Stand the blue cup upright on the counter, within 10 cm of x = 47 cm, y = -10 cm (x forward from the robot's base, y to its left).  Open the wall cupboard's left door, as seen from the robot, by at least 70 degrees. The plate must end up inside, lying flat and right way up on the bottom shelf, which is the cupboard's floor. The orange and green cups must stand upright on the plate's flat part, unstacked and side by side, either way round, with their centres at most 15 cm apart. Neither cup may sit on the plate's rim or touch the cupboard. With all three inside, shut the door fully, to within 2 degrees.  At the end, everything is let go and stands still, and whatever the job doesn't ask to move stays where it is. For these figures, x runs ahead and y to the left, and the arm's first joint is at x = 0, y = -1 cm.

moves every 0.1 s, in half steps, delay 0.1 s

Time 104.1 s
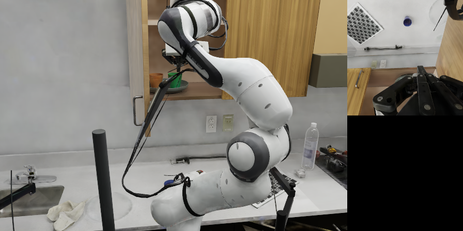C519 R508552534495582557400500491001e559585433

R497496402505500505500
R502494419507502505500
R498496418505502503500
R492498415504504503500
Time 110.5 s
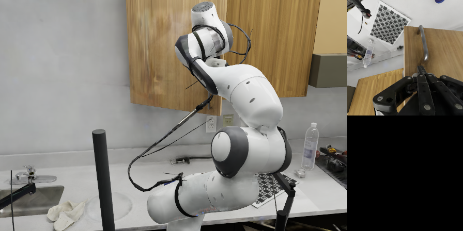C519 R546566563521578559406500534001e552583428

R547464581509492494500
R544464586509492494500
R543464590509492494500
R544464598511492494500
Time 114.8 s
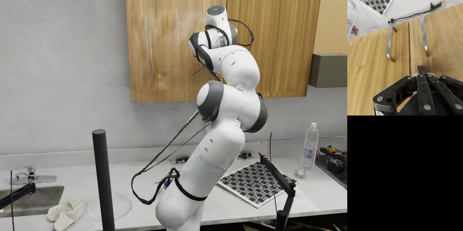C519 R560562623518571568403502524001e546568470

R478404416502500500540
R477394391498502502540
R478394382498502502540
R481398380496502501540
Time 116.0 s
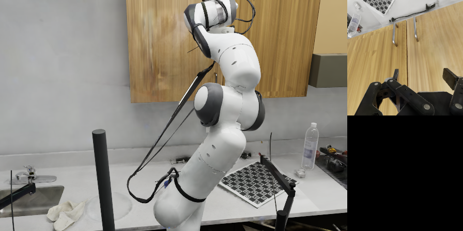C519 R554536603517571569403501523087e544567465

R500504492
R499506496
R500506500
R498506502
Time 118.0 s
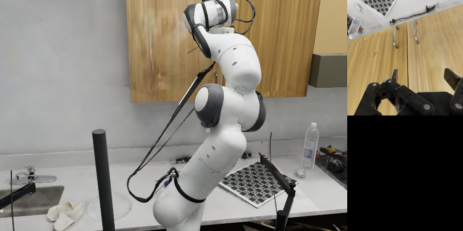C519 R554537601517571568403501524089e544567464

hold
hold
hold
hold
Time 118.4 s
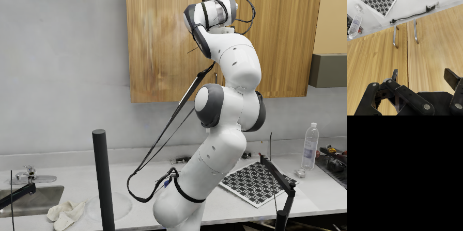C519 R554537601517571568403501524089e544567464

hold
hold
hold
hold
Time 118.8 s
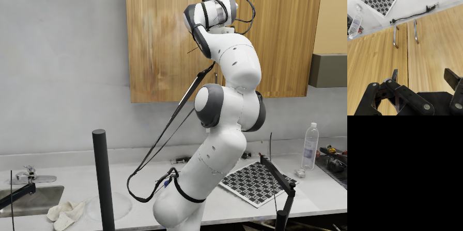C519 R554537601518571568403501524089e544567464

done
